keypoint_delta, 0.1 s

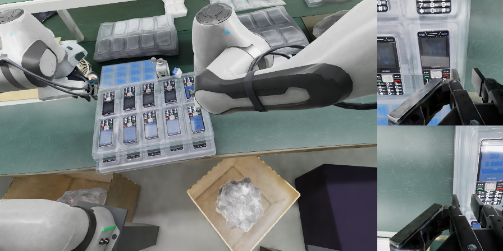R 25 557 385, -1 100 9, -99 0 -14, 24. L -428 560 442, -2 100 8, -99 0 -14, 24. Camera 705, -8 88 47, 100 9 0

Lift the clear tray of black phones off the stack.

R497513498496500499505499500 L500511499504500500495500499
